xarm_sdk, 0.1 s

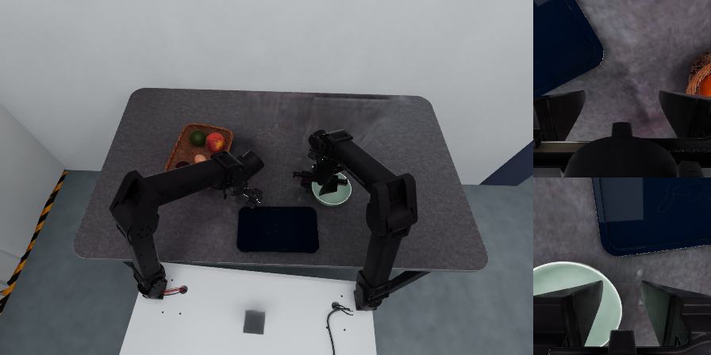R 315 -161 91, -8 12 -99, 6 99 12, 40. L 296 93 88, 27 4 -96, 39 91 15, 83. Camera -170 -16 946, 53 2 -85, 5 -100 1
right.set_servo_cartesian([315.0, -160.6, 90.6, 173.4, -4.8, 177.1])
right.set_gripper_position(391)
left.set_servo_cartesian([296.3, 93.1, 88.0, 171.1, 13.2, 154.9])
left.set_gripper_position(799)

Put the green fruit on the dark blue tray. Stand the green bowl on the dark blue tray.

right.set_servo_cartesian([325.1, -185.2, 100.5, 171.9, -2.3, 176.3])
right.set_gripper_position(385)
left.set_servo_cartesian([314.3, 107.7, 94.2, 172.0, 13.6, 148.8])
left.set_gripper_position(798)
